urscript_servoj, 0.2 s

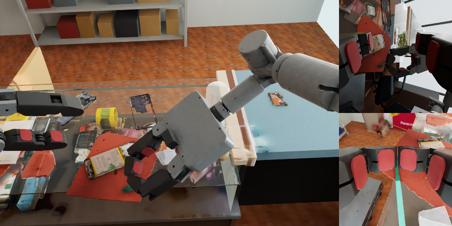R joints 11 99 113 30 -145 -78 78, 404 115 23, -24 78 -57, 96 29 -1, 1. L joints 15 65 -89 -94 -83 113 -69, 493 252 161, 40 -76 -51, 2 -55 83, 106. Camera -3 -2 676, 71 0 -71, -3 -100 -3
servoj([0.1928, 1.7285, 1.9710, 0.5235, -2.5274, -1.3665, 1.3533]) # right
rq_move(252) # right
servoj([0.2614, 1.1286, -1.5506, -1.6456, -1.4501, 1.9658, -1.2119]) # left
rq_move(0) # left

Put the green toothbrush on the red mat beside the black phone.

servoj([0.1911, 1.7291, 1.9688, 0.5211, -2.5297, -1.3677, 1.3524]) # right
rq_move(255) # right
